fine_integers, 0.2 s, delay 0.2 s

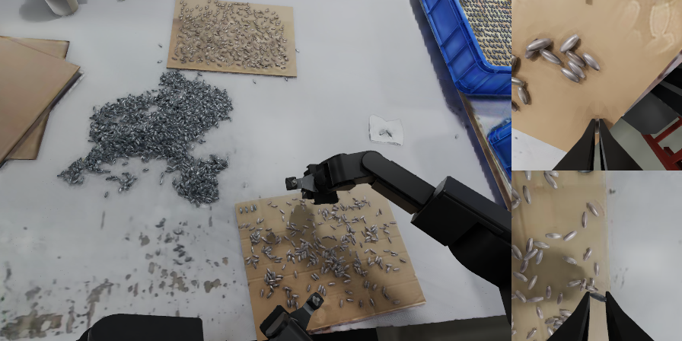R 512 52 60, 4 26 -97, 100 5 6, 15. L 191 148 26, 6 -8 -99, -76 -65 1, 4. Camera 259 284 820, 39 -12 -91, -8 -99 10
51185,5208,5978,-20386,-21692,-3225,1534,19136,14809,2578,28054,-12913,1395,411

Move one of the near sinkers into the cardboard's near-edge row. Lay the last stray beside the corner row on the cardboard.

50678,10807,5268,-21280,-20179,-3551,791,19131,14809,2576,28051,-12906,1379,0
